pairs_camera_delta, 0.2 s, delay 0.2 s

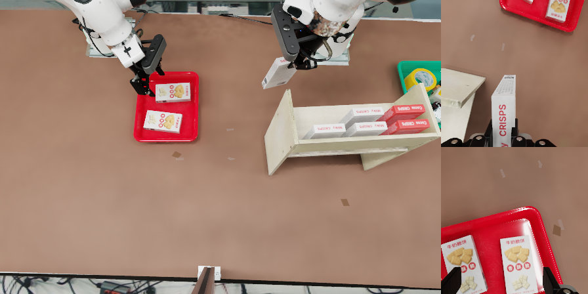R -216 -212 911, 29 44 85, -27 89 -36, 89. L 195 -238 731, -12 20 97, -28 -95 16, 22. Camera 1045, 1 -32 -95

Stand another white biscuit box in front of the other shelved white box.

R: position x=-4 y=+29 z=+38 rotation rx=+3.5 ry=-7.7 rz=-1.2 grip=+1 | L: position x=+68 y=+20 z=-4 rotation rx=-8.1 ry=+8.4 rz=+9.5 grip=-1
